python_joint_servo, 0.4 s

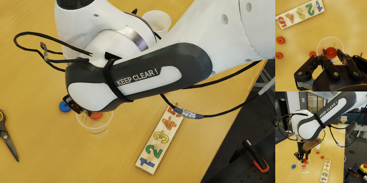R joints 13 2 15 -129 1 131 20, 462 252 138, -1 3 -100, -12 99 3, 37. Camera 47 397 872, 45 -29 -84, -55 -84 0
arm.servo_j([0.232, 0.028, 0.257, -2.258, 0.012, 2.294, 0.353])
arm.gripper.move(0.037)

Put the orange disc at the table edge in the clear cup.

arm.servo_j([0.238, 0.038, 0.258, -2.252, -0.032, 2.292, 0.405])
arm.gripper.move(0.000)
